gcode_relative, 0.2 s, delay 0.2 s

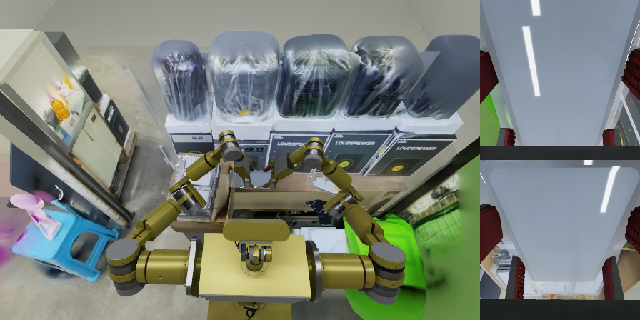R 443 -63 353, 3 50 -87, -100 6 0, 79. L 446 0 342, -1 -29 -96, 100 -3 0, 79. Camera -128 23 1432, 53 3 -85, 2 -100 -2

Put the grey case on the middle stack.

T1 G91 G1 X-0.4 Y-0.8 Z3.6 A0.0 B0.0 C0.0 S83.0
T2 G91 G1 X0.0 Y0.0 Z0.0 A-0.1 B0.0 C-0.2 S64.7
